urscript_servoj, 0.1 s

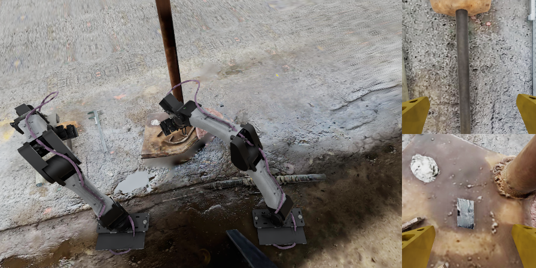R joints 49 135 125 -51 10 15, 398 105 117, 45 26 -86, 52 -86 1, 85. L joints 44 114 94 -52 8 20, 342 608 109, 33 12 -94, 38 -93 1, 94. Camera -190 -3 916, 56 -1 -83, -3 -100 -1
servoj([0.8553, 2.3494, 2.1868, -0.8889, 0.1705, 0.2602]) # right
rq_move(26) # right
servoj([0.7669, 1.9814, 1.6488, -0.9097, 0.1367, 0.3572]) # left
rq_move(2) # left

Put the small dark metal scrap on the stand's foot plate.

servoj([0.8606, 2.1268, 2.0542, -0.9012, 0.1624, 0.2615]) # right
rq_move(1) # right
rq_move(0) # left
